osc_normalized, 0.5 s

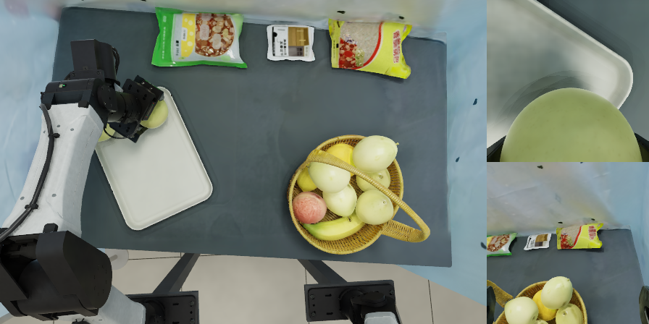R 195 -359 364, 94 8 -34, 1 -98 -22, 98. L 459 213 54, 19 -22 -96, 78 -56 29, 78. Camera 268 24 711, 10 -3 -99, -5 -100 2

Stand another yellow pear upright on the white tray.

[0.000, 0.000, 0.000, 0.000, 0.000, 0.000, -1.00, 0.012, 0.015, -0.049, -0.006, 0.001, 0.012, -0.49]
